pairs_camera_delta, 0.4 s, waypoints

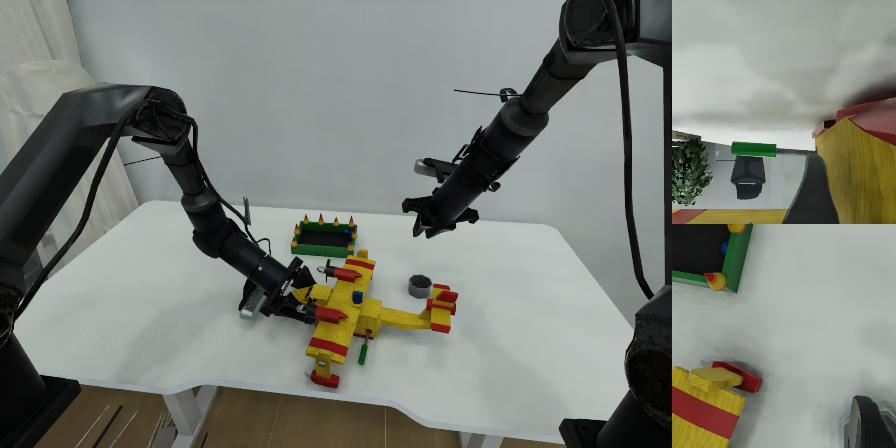R 174 12 701, -26 52 82, 97 14 21, 21. L -43 155 657, 79 60 10, 28 -50 82, 54. Camera 511, 0 -85 -52

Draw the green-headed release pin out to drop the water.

R: position x=-1 y=+0 z=+0 rotation rx=-0.1 ry=-0.1 rz=-0.2 grip=+1 | L: position x=-26 y=-19 z=-1 rotation rx=+0.5 ry=-0.6 rz=-0.4 grip=+1
